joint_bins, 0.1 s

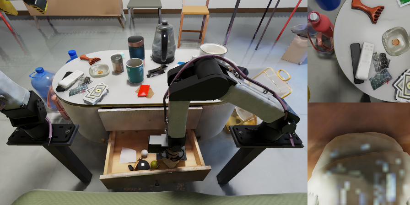R joints 90 152 59 2 13 89, 39 -80 221, 22 -1 -97, 0 -100 1, 79. L joints 13 77 98 -82 7 11, 279 421 773, 49 -2 -87, -1 -100 1, 94. Camera -276 -8 900, 71 1 -71, 1 -100 0

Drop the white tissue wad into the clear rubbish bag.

128 129 129 128 127 128 196 128 128 128 128 128 128 255
